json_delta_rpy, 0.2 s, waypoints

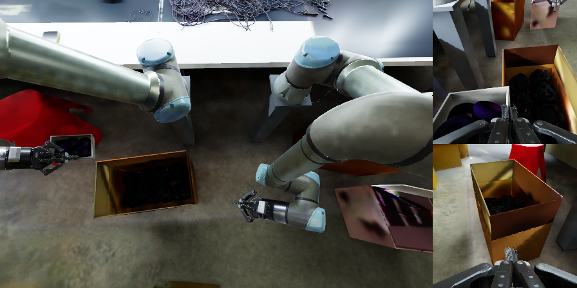R -462 -8 502, 19 76 -62, 97 -24 0, 0. L -265 641 595, 13 -74 -66, -99 -9 -9, 4. Camera -445 103 1296, 30 -4 -95, -4 -100 3

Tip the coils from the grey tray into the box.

{"right": {"position": {"x": 0.0, "y": -0.1, "z": -0.1}, "rotation": {"roll": 0.1, "pitch": 0.0, "yaw": -0.1}}, "left": {"position": {"x": -67.9, "y": -20.0, "z": -37.0}, "rotation": {"roll": 6.1, "pitch": 0.7, "yaw": 1.1}, "grip": 0.00}}
